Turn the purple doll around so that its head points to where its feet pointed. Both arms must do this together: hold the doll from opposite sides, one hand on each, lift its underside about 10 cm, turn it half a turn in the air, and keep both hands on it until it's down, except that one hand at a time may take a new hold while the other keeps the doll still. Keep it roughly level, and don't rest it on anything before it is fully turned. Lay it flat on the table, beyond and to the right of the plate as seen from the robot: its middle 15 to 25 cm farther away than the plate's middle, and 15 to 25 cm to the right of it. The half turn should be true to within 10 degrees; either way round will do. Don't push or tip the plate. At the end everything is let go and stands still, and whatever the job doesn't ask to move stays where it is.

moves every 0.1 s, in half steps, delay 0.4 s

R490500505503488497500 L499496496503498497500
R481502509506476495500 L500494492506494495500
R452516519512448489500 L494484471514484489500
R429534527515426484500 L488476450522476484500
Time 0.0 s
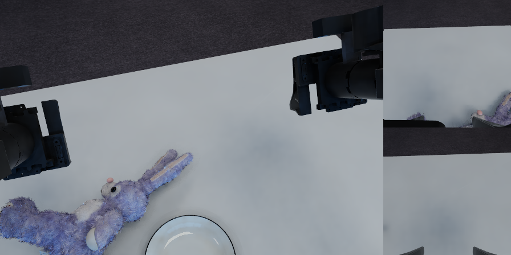C551 R559608351480566572597501526073 L436607319480566572597502525074

R402562527519402479500 L485480426527468479500
R385586522520388475500 L488486415530466476500
R376592511526382476500 L496500417529466473500
R374584504535380481500 L498510422529466473500
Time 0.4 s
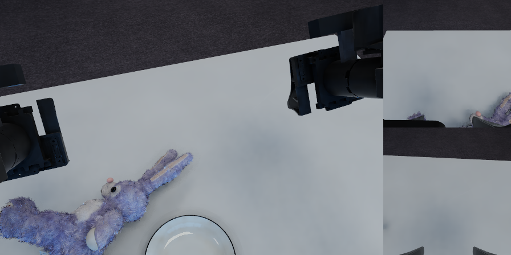C551 R557607352473563573593496537073 L435604317478563575596499529074

R375574494543380488490 L502526432527468473500
R375568485550382494490 L504540437526468470500
R376564473554384502500 L508554446524470468500
R376562463558386509500 L509562455522472467500
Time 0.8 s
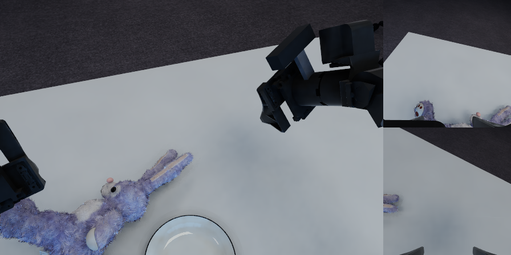C551 R540620355443562554556481581073 L432598301466549581587482547074

R380558449560390516500 L512574468521476465500
R384556440561394520500 L513582477522480463500
R402550437552410522500 L512582489519484466500
R417548437544424521500 L514580496516490467500
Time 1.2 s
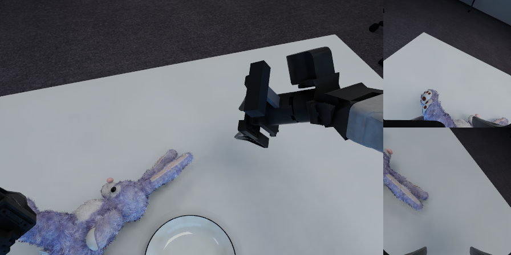C551 R523630353421554528506461592065 L432603289456540580574465558074

R446540450526450516500 L510560501511496476500
R470538462510470509500 L506544502505496485500
R487528475503484505500 L503526505503500490500
R493522481499490502500 L503518505500502494500
